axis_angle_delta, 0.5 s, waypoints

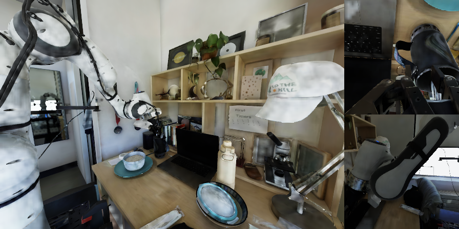R 592 193 228, 43 13 -89, -27 96 1, 34. Camera 165 -481 483, 65 75 -13, 76 -65 0

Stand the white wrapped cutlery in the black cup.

position: -8.2 -16.7 -5.9; rotation: -0.08 0.92 -0.37 28.6; gripper: 5.1
